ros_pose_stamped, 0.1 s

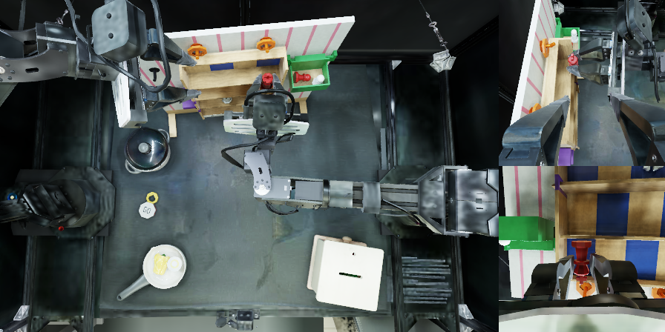R 230 -43 317, 98 -5 -18, 4 100 -2, 18. L 192 79 434, 12 -82 -56, -99 -14 -2, 39. Camera 15 -2 855, 11 -1 -99, 0 -100 1
right_pose: {position: {x: 0.2301, y: -0.0430, z: 0.3168}, orientation: {x: 0.011, y: 0.768, z: -0.021, w: 0.641}}
right_gripper: {position: 0.0178}
left_pose: {position: {x: 0.1920, y: 0.0787, z: 0.4335}, orientation: {x: 0.663, y: -0.583, z: 0.360, w: 0.303}}
left_gripper: {position: 0.0389}

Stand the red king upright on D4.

right_pose: {position: {x: 0.2337, y: -0.0435, z: 0.3222}, orientation: {x: 0.017, y: 0.767, z: -0.014, w: 0.642}}
right_gripper: {position: 0.0000}
left_pose: {position: {x: 0.1921, y: 0.0786, z: 0.4333}, orientation: {x: 0.663, y: -0.582, z: 0.360, w: 0.303}}
left_gripper: {position: 0.0391}
